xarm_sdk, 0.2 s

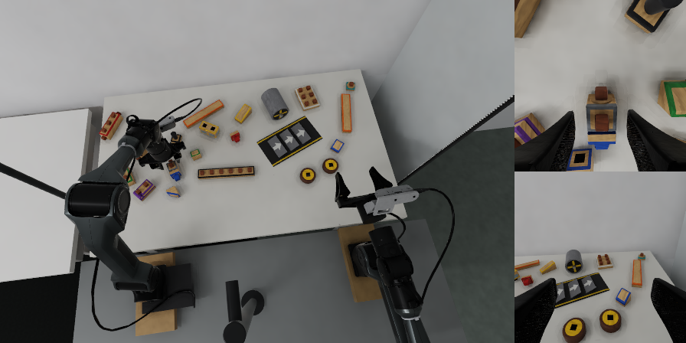R 196 -276 201, 99 10 -13, 9 -99 -8, 94. L 355 264 51, 2 0 -100, 34 -94 0, 53. Camera -46 -5 908, 37 -2 -93, -9 -100 -2
right.set_servo_cartesian([195.8, -275.8, 201.3, -146.8, -81.1, -27.4])
right.set_gripper_position(850)
left.set_servo_cartesian([354.5, 264.2, 51.1, 179.8, -0.9, 19.7])
left.set_gripper_position(482)

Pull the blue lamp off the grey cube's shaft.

left.set_servo_cartesian([353.9, 263.5, 31.4, 179.7, -0.7, 19.4])
left.set_gripper_position(470)
